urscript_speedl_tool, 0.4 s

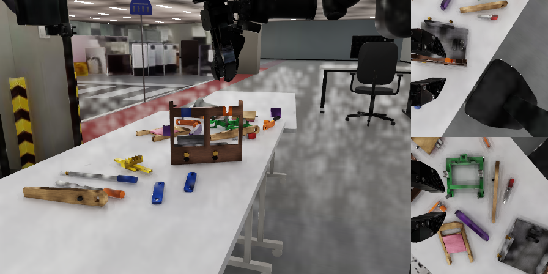R 61 120 1236, -21 98 -5, -85 -20 -49, 34. L 53 71 867, 21 97 8, 25 2 -97, 35. Camera 318, 0 27 96, 100 0 0

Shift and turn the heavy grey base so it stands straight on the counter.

speedl(in_tool([0.040, 0.038, 0.036, 0.00, -0.03, -0.34]), a=5) # right
rq_move(171) # right
speedl(in_tool([0.030, -0.040, 0.104, -0.06, 0.08, 0.14]), a=5) # left
rq_move(164) # left
